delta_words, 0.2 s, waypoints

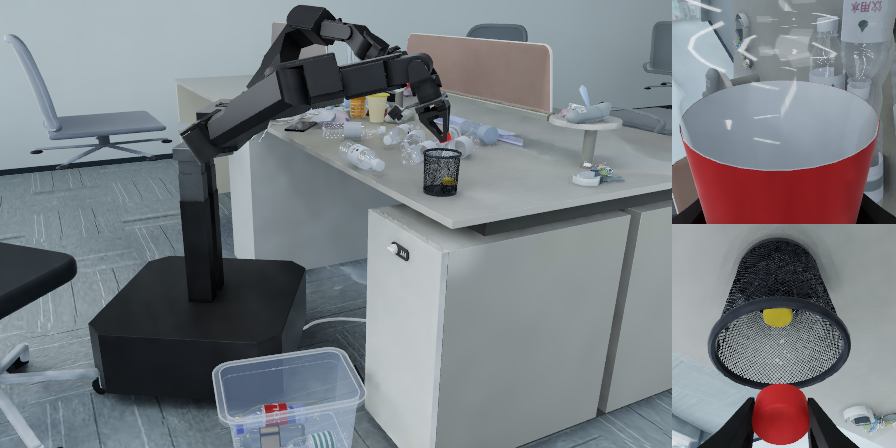R 255 302 1443, 37 93 -7, 28 -4 96, 29. L 213 220 1860, 74 54 -40, -42 84 35, 58. Camera 1189, 0 34 94, 100 0 0

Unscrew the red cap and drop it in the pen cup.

R right 1 down 5 tipleft 1 close 11 L close 10
